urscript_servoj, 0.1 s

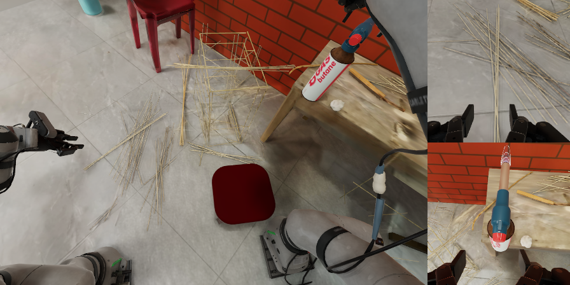R joints -20 -35 20 -97 -12 89 42, 399 -396 722, 40 -41 -82, -72 -70 0, 72. L joints -12 -2 33 -143 -50 138 114, 489 466 192, 32 -45 -83, -82 -57 -1, 51. Camera 66 -3 919, 43 -14 -89, -16 -98 8
servoj([-0.3449, -0.6058, 0.3558, -1.6876, -0.2181, 1.5543, 0.7268]) # right
rq_move(50) # right
servoj([-0.2070, -0.0431, 0.5675, -2.4928, -0.8691, 2.4113, 1.9914]) # left
rq_move(109) # left

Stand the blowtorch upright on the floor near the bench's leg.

servoj([-0.3936, -0.5297, 0.3768, -1.5914, -0.2607, 1.5270, 0.7578]) # right
rq_move(49) # right
rq_move(112) # left
